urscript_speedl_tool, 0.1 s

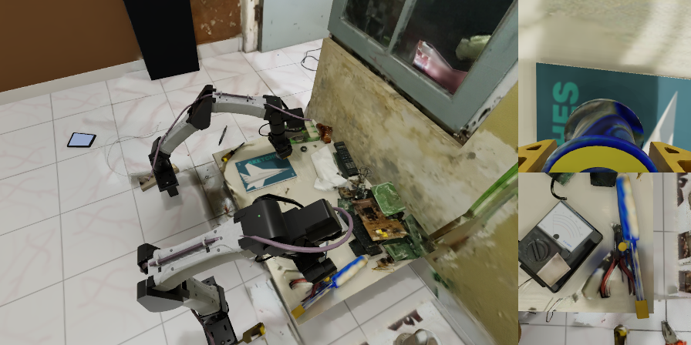R 125 621 247, 45 86 23, 46 -1 -89, 94. L 94 865 766, 17 98 8, 43 0 -90, 49. Camera 938, 0 80 60, 100 0 0

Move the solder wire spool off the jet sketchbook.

speedl(in_tool([0.000, 0.000, 0.000, 0.00, 0.00, 0.00]), a=5) # right
rq_move(0) # right
speedl(in_tool([0.047, -0.117, 0.013, 0.05, 0.00, -0.39]), a=5) # left
rq_move(151) # left
